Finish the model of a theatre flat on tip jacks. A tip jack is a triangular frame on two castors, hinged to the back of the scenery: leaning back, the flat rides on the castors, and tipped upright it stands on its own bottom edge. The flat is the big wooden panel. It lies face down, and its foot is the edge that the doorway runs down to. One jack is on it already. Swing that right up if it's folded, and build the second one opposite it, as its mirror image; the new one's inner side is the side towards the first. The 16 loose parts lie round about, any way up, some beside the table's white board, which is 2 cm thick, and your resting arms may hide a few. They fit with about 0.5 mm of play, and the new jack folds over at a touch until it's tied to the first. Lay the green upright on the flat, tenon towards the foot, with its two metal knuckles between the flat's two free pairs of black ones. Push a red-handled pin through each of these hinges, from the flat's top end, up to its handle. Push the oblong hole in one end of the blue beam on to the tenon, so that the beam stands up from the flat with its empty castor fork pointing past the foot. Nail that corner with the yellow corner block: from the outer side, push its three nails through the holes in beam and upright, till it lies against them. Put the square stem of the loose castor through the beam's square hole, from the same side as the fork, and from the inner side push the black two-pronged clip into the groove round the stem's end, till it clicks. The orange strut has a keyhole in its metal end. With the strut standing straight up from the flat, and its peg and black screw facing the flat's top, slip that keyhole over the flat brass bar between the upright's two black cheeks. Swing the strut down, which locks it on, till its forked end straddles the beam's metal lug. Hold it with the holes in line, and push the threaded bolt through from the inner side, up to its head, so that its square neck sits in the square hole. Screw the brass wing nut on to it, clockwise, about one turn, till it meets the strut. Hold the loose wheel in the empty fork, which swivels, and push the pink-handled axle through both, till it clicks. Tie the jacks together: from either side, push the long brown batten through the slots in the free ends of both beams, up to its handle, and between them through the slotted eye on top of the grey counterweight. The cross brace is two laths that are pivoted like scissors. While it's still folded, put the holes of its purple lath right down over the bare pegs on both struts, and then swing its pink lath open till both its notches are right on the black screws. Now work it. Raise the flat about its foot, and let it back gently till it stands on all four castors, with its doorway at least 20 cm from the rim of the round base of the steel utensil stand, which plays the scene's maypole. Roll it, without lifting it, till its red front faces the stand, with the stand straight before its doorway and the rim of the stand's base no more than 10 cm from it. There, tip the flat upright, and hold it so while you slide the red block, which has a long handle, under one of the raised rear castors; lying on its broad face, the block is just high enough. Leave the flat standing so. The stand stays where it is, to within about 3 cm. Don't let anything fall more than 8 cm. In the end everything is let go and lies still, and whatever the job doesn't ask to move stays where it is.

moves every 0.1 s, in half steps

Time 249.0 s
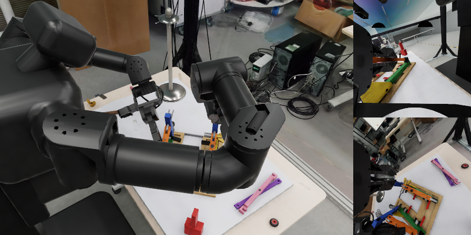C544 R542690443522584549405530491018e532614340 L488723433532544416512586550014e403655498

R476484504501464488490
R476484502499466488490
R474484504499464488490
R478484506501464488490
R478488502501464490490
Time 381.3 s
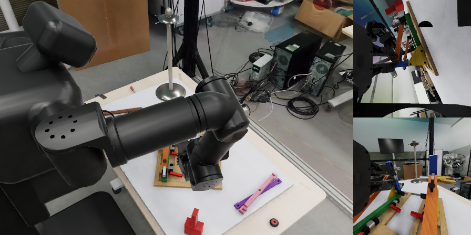C544 R499710452469521593501597478018e527611367 L488710452600499495504463593019e359664482

R486498501 L500500500500500500490
R484498501 L501496508
R488498501 L505496508
R488498499 L504496506
R488498499 L504496506e487508483
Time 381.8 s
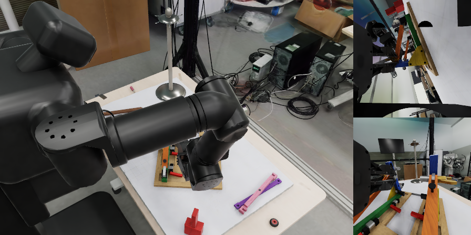C544 R499710452469521593501597478018e526611368 L488710452600499495505464593019e360663484

R488498501 L504496506e487508483
R488498501 L503496508
R488498499 L504496506
R488498499 L504496506
R488498499 L504496506
R492498499 L504496506502500500540
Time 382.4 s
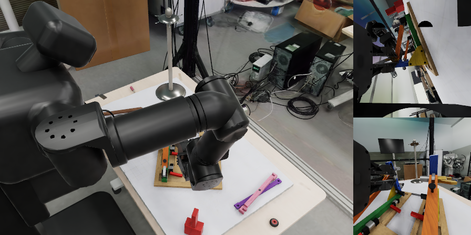C544 R498710452468521592501598478018e526611368 L488710452600499495505464593021e359663483

R496498498 L504496506502500500540
R506500500 L501498508500498500536
R510500501 L497500510500498502519
R512500501 L493502511502498504507e508482523
R512500501 L491504509e510480525
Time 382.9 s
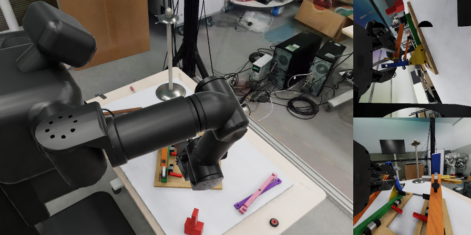C544 R497710452466521592500597478018e526611368 L488710453600501495505464593059e359662484

R512498501 L496500504
R512498501 L498500506
R512500501 L499502508
R512500501 L501502508
R512498501 L501502508
R512498501 L501502508
R512500501 L501502508
R512500501 L501502508
R512498501 L499502508
R514498501 L498502506
R512500501 L500502504
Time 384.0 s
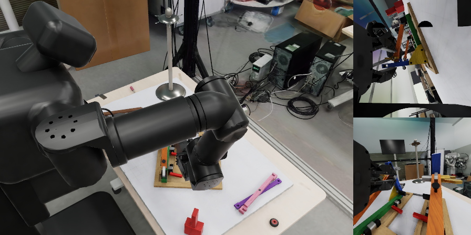C544 R497710452466521592500597478018e526611368 L487709453600501495505463593059e360661486

R512500501 L500502504
R514498501 L500502504
R514498501 L500502504
R512500501 L500502504
R512500501 L500502504
R514498501
R514498501
R512500501
R514500501500504498516 L492500501
R514498501500504498516 L484498499500500502500
R514500501500502498513 L480500496
R514502499500502496506 L481500491
R514502499 L483500491498500502500e501486514
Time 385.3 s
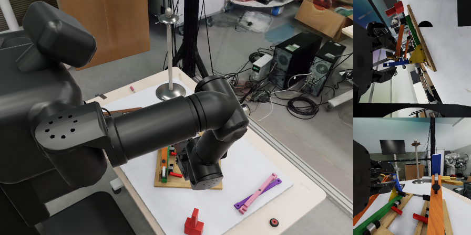C544 R496710453466521592500598478032e526611368 L484710454600502496504463593059e358659487

R514502499 L483500493e503484516
R514504499 L487498493
R514504499 L487498493500500502500
R514504499 L490498495
R514504499 L494500494454500503500
